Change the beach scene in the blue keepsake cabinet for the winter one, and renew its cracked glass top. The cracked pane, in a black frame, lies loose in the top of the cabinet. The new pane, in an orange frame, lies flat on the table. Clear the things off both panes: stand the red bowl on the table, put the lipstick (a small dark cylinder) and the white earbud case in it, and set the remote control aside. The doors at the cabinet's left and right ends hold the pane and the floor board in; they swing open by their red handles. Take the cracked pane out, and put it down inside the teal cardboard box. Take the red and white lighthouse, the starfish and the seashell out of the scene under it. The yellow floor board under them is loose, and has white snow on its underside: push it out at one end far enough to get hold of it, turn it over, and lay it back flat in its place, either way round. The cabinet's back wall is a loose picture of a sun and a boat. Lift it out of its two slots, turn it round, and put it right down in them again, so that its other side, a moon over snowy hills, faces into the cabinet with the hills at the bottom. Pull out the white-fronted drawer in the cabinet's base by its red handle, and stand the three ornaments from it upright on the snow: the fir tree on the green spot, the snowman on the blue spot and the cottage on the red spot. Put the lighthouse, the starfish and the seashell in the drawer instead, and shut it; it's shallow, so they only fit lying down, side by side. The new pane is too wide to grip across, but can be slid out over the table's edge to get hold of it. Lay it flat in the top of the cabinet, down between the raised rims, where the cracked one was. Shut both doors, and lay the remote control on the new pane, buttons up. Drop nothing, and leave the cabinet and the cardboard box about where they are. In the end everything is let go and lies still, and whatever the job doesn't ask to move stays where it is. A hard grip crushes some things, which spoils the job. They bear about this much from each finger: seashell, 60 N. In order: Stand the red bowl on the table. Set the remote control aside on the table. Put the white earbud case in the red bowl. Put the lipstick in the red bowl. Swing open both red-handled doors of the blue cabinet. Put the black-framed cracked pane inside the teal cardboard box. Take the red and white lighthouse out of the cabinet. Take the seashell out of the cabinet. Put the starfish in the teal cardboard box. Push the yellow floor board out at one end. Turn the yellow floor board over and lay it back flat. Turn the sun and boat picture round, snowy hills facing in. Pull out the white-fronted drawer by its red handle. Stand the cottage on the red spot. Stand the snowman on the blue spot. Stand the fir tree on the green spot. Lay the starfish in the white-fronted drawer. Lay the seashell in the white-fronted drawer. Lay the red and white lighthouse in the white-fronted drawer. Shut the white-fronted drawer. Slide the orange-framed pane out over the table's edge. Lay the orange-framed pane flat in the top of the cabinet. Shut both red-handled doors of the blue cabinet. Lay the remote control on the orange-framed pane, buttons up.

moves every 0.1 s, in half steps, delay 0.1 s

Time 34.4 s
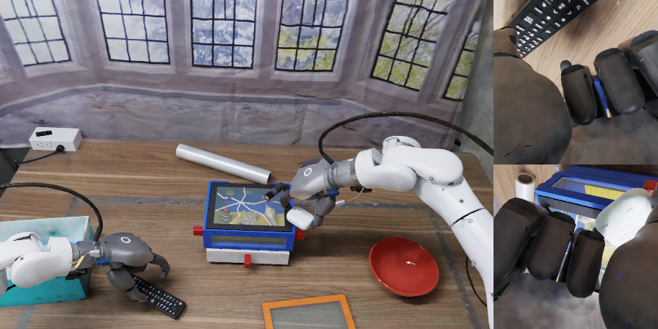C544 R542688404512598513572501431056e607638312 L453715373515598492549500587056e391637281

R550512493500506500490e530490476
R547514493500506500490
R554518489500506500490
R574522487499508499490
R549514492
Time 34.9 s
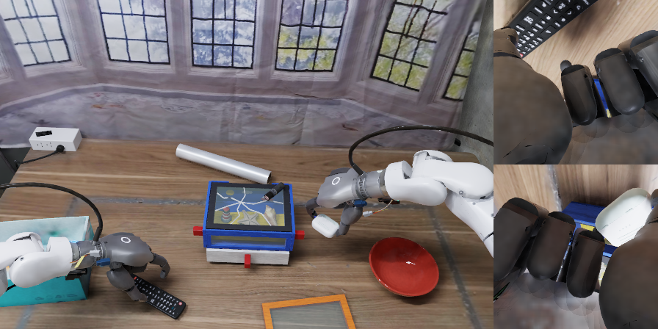C544 R559692401513598512567500426056e616636305 L453715373515598492549500587056e391637281

R549516492500506500490
R557518489501508501490
R574524487500508500490
R550516490499506499490
R550518490499506499490
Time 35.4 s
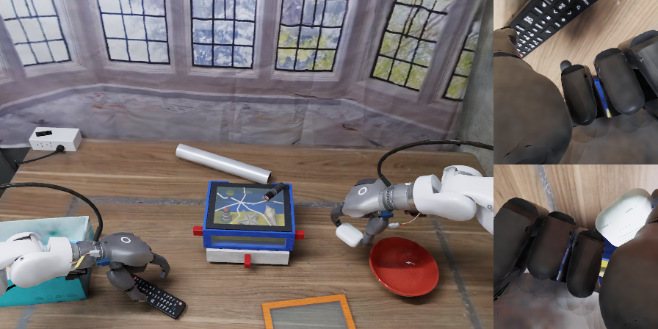C544 R571697399514598511564500423056e621635299 L453715373515598492549500587056e391637281

R556520491500506500490
R573526489500510500490
R551518492500508500490
R550518490500506500490
R557520489500506500490
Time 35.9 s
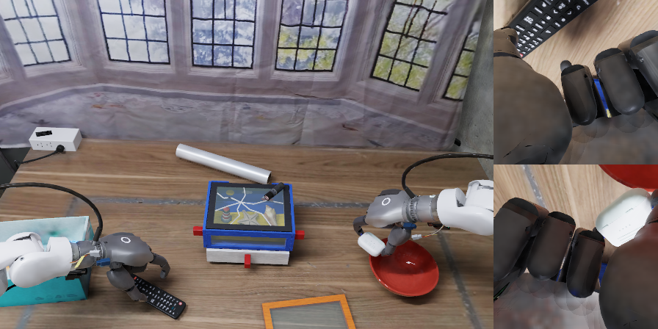C544 R584702396514598511559500419056e624634294 L453715373515598492549500587056e391637281

R574526487499510499490
R550518490500506500490
R549520492500506500490
R557522489501508501490
R570526489500510500490
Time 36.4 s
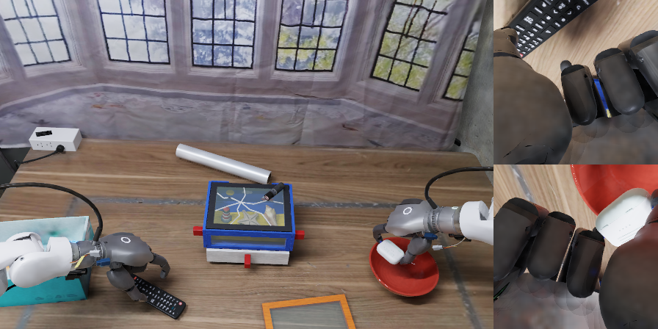C544 R598707394515598510555500416056e626633290 L453715373515598492549500587056e391637281

R550520490500508500490
R529528496
R517534498
R513536497
R507528499
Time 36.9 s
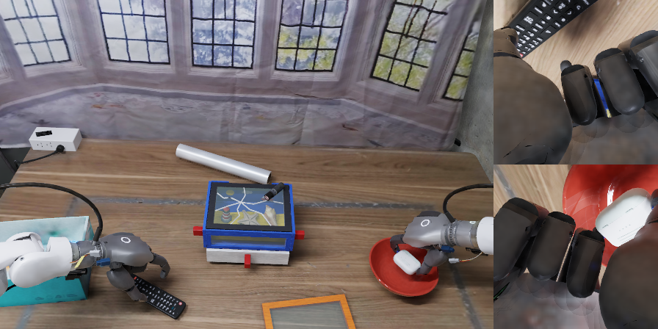C544 R608715392516598510551500414056e627633288 L453715373515598492549500587056e391637281

R506522500499502501490
R501514501
R500512503
R499512501
R497512503
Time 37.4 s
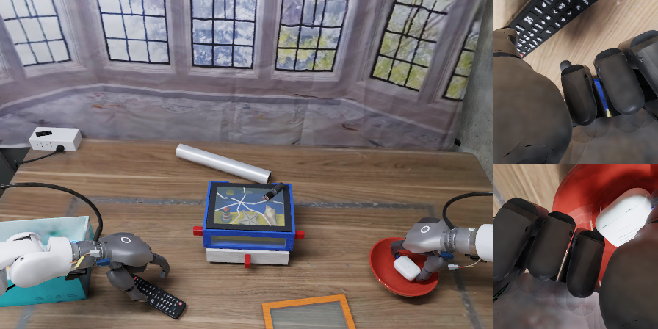C544 R609720391515598509550500414056e626635290 L453715373515598492549500587056e391637281

R497514503
R499514501
R499506501500500500516
R498500504500500500516
R498500504501500501513
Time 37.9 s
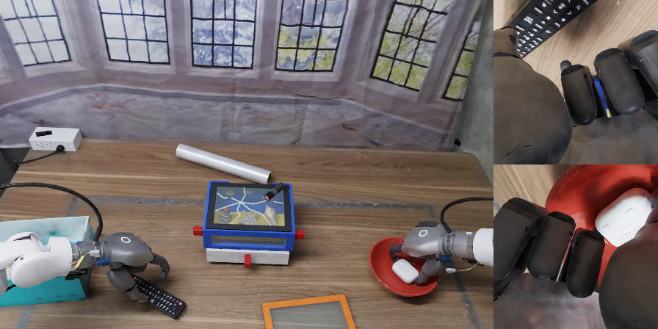C544 R609722391515598509550500414060e625636290 L453715373515598492549500587056e391637281

hold
hold
hold
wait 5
R499476499
R499452499
